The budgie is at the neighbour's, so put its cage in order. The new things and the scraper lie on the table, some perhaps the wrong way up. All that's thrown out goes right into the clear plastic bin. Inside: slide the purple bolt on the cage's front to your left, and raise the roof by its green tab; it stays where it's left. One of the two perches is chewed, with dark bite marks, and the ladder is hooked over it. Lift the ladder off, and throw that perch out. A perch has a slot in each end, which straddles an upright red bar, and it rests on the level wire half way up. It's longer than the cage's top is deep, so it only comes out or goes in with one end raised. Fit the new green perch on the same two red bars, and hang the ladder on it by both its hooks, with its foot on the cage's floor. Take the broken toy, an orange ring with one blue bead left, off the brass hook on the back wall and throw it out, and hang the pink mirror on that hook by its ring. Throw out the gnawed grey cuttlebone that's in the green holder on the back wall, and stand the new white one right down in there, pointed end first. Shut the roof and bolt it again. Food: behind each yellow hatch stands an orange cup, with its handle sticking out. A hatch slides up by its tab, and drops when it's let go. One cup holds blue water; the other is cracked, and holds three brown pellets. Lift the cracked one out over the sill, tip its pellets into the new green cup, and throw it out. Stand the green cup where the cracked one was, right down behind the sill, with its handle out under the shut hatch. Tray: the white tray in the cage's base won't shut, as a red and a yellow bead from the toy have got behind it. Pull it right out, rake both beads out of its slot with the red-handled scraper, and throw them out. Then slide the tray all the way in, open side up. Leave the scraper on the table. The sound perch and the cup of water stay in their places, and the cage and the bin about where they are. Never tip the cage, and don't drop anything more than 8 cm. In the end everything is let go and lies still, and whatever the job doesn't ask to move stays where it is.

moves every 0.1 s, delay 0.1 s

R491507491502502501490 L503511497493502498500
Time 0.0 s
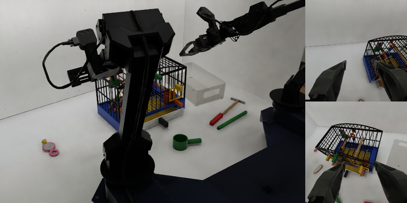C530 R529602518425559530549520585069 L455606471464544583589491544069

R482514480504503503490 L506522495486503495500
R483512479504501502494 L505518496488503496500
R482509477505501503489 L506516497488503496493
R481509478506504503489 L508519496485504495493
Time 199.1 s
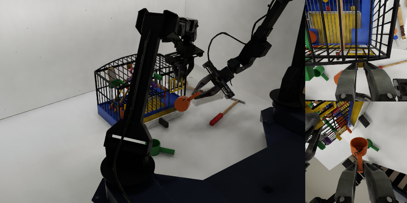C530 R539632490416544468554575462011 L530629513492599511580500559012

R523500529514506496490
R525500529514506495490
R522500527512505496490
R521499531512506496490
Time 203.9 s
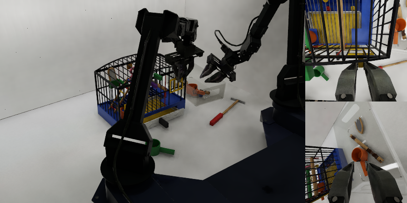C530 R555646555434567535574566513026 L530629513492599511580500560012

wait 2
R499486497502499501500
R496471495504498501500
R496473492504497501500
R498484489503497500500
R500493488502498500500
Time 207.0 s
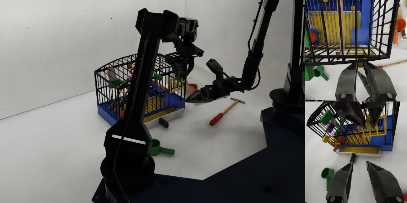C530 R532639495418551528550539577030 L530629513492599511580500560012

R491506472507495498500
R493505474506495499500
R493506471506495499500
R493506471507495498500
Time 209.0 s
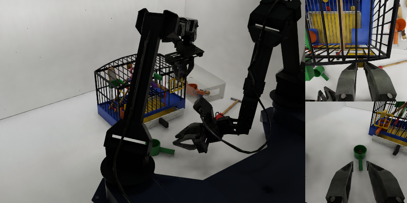C530 R518649451415547524527501596030 L530629513492599511580500560012

R500504504
R501506507
R501505506500501500500
R501503507
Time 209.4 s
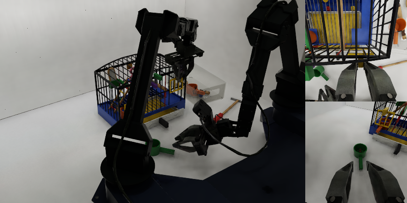C530 R518650451415547524527500596030 L530629513492599511580500560012

R500501506
R500500505
R500499505
R500500506
R500499506
R500499505
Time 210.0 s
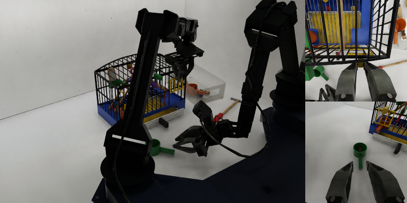C530 R518651451415547524527500596030 L530629513492599511580500560012

R500499503
R501500502
R501500502
R502500501
hold
R497510502
R494518504
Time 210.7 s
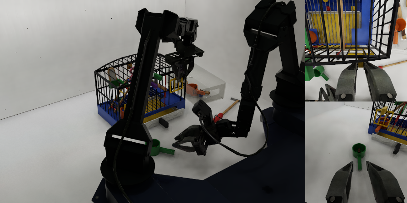C530 R518651452415547524528501596030 L530629513492599511580500560012

R492521505
R490518502
R492511500
R493508499
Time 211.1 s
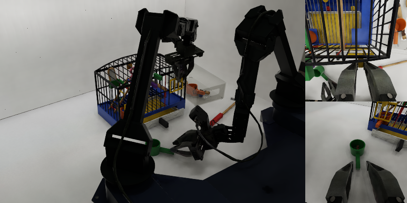C530 R516658454416547525528500596030 L530629513492599511580500560012

R493508499
R495506499
R494506500
R494506500
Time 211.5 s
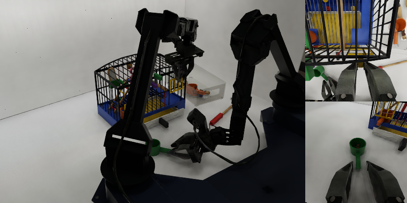C530 R515660454415547525528500596030 L530629513492599511580500560012

R495505500
R494505500
R493506499
R494505500
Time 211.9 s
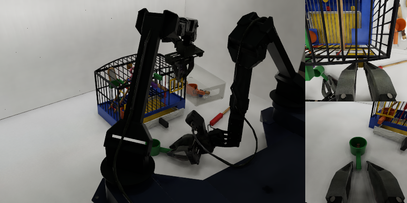C530 R514662455415547524528500596030 L530629513492599511580500560012

R496503500
R497501499
R497500498
R497500498
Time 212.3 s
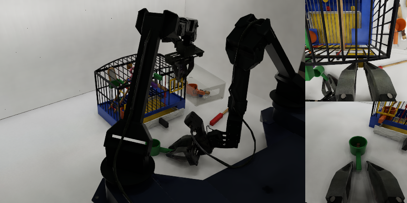C530 R513663455415547524528500596030 L530629513492599511580500560012

R498500499500500500469
R499500500500500500469
R500501500500500500483
R500501500500500500489
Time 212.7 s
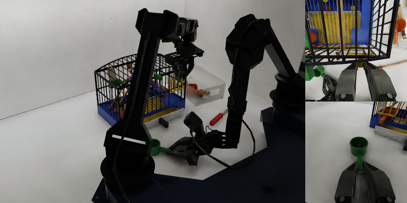C530 R513663454415547524528501596011 L530629513492599511580500560012

R500501500500500500489
R500500500500500500489
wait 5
R502485501
R503469503
R505468506500502500490
R506475509500503501490
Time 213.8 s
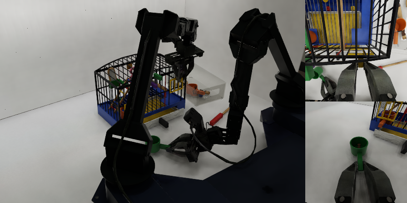C530 R513658454415547524528501596011 L530629513492599511580500560012

R510485516500505500490
R512487520500506500490
R516487528500509500490
R519486533500512500490
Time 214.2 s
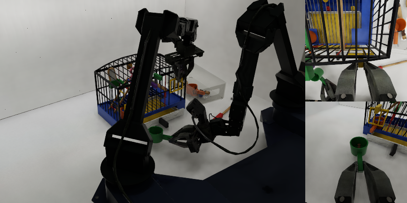C530 R515653459417547529534501594011 L530629513492599511580500560012

R521485537500513500490
R523487538501514500490
R524489539501515500490
R526491538501515501490
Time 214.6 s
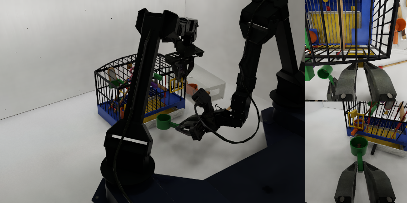C530 R522649471423548542548501588011 L530629513492599511580500560012

R518493526500510501490
R520496526500511500490
R523497530500513500490
R526497534500515500490
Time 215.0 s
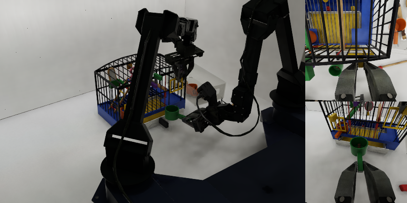C530 R530647482431547554562501578011 L530629513492599511580500560012

R524501534501514500490
R521504530501512499490
R518506525501510498490
R516506521501509498490
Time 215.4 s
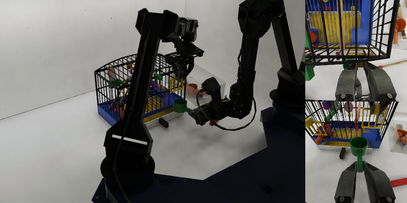C530 R536648492440547564573501568011 L530629513492599511580500560012

R513505516501506498490
R507504513501504499490
R503502511501503500490
R501502508
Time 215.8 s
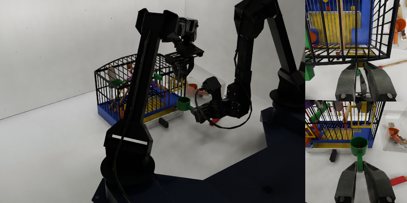C530 R538649497444548568578501563011 L530629513492599511580500560012

R499500507
R497500506500501501490
R497500505
R497500504
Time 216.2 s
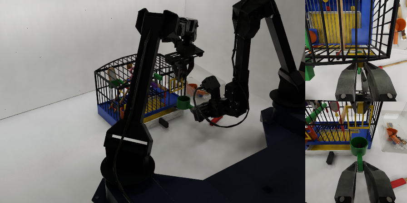C530 R537649499445547569578501562011 L530629513492599511580500560012

R496500505
R497500505
R499500503
hold
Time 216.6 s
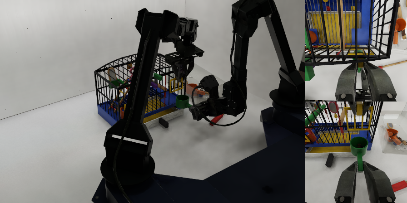C530 R537649500445547569579502561011 L530629513492599511580500560012

hold
hold
R496500505
R493500511
R491499515
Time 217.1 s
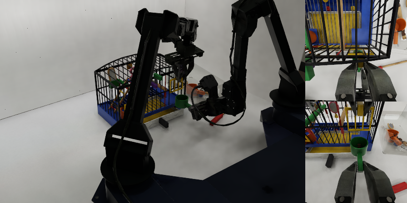C530 R536649501445547569578501562011 L530629513492599511580500560012

R490499516
R490501514501500499490
R490503514
R490503514
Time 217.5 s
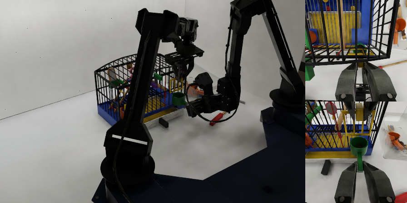C530 R532650507446547569579500562011 L530629513492599511580500560012

R490503514
R489502514
R489501514
R493500509
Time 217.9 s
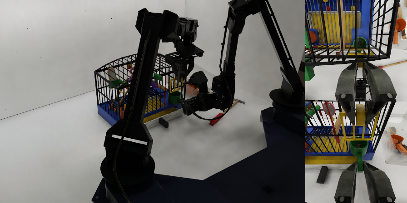C530 R529651511446548569579500561011 L530629513492599511580500560012

R494501508
R493500507
R492500507
R494500506
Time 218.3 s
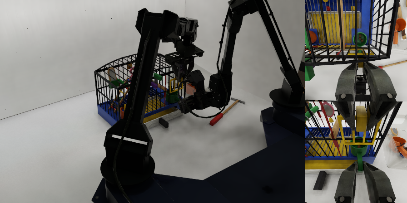C530 R527651515446548569579500561011 L530629513492599511580500560012

R497502503
R498504501
R499505501
R498505500
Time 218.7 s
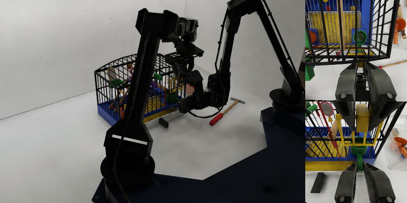C530 R526652515446548569578499562011 L530629513492599511580500560012

R497502500
R496499501500500502490
R497499500
R498499500
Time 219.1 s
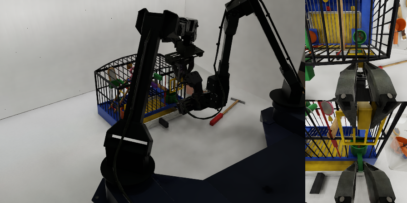C530 R526653516446548569578500562011 L530629513492599511580500560012

hold
hold
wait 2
R499499501500500501523
R499500500500500501523
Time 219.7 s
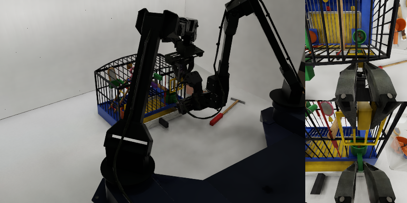C530 R526653516445548569579500562013 L530629513492599511580500560012

R500500500500500500518
hold
hold
hold
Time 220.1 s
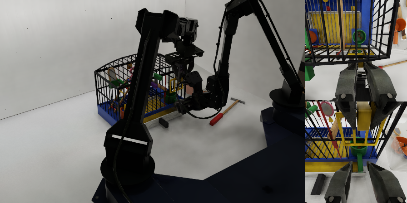C530 R526653516445547569579501562033 L530629513492599511580500560012

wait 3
L499509498498500500490
L498519495497500501490
R506494491 L497521495497501501490
R511491483 L498519495497500501490
R513489479 L498515495497500501490
R512489479 L498513495497500501490
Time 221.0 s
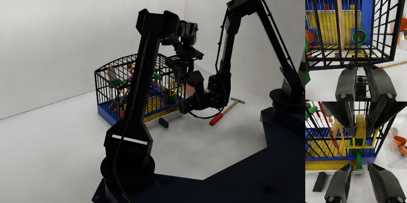C530 R527651513446547570579501561033 L530632513492599511580500559012

R512491483 L499512495497500501490
R510493486 L499512496
R507495490 L498511495497500501490
R505497494 L498513495
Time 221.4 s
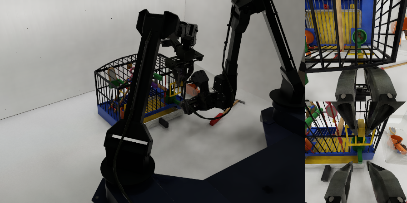C530 R530649508446547569579501561033 L530633513492599510580501559012

R504499497 L499515495
R504499497 L497516495497500501490
R503499497 L498515496
R503499497 L499515496498500501490
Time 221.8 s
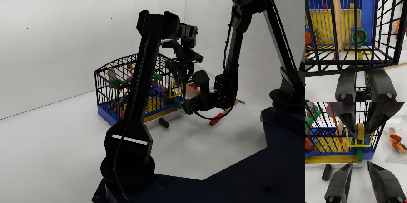C530 R530648508446547570579501561033 L530635513492599510581501559012

R502499497 L499513498499500500490
R501499498 L500511500500500500490
L500508500
L500507500
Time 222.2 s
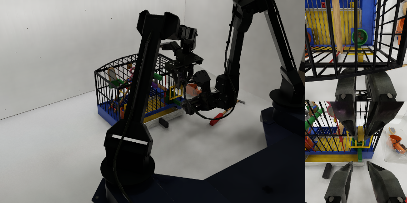C530 R531648507445547569578500562033 L530636513492599511581500559012

L499507500
L499507499
L500506500
L499505500
L499503499
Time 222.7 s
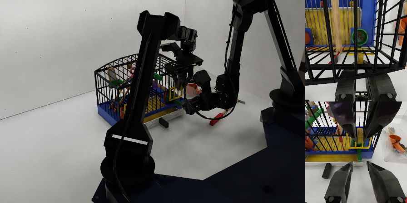C530 R531648507445547569579500562033 L530638513492599510581500559012

hold
hold
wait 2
R509494501499507501500 L499500500500500500520
R519487501498514502500 L499501499500500500520
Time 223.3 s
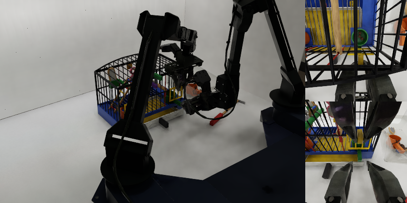C530 R532647508447547571580501560033 L530638513492599511580500559015

R522484504497519503500 L500500500500500500515
R522485508497520503500
R524488513497522502500
R525488514497522501500
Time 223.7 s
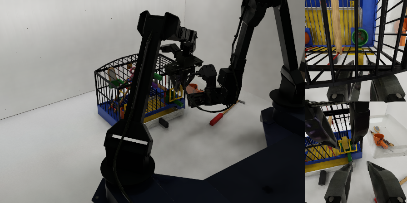C530 R539642509461547579591505542033 L530638513492599511580500559030

R519490512497519501500 L501484498
R516492510498516501500 L504470496501499499500
R515493510498515501500 L507456495503499498500
R509494508499511501500 L507459498504499497500
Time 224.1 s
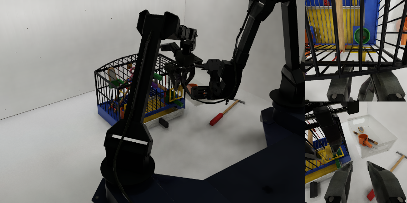C530 R547639512478549584597507522033 L530635512491599509580502560030

R509494508499511501505 L507459494505496495500
R510494508499512501505 L504458489506493494500
R512493510498514501500 L502454484506492494500
R508494508498511501500 L502466486505494496500
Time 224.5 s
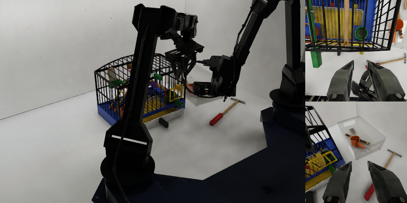C530 R552636514491550586599508506037 L530620509495599514575494566030

R512492509498514501500 L496478482508496502500
R518490510498518501500 L492487476512496507500
R525489512497521500500 L491497476515500512500
R528489512497522500500 L490508478516503514500
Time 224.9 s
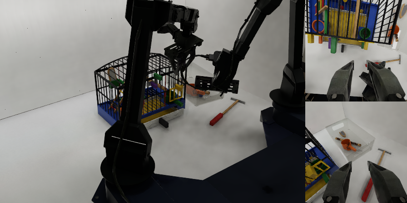C530 R559633516507553585599508487037 L527616502488596525571491570030

R518493509498515500500 L486519479515503514500
R506496505499507500500 L482525479515502513500
R499499503 L487517486510502509500
R497499503 L487517490509503509500
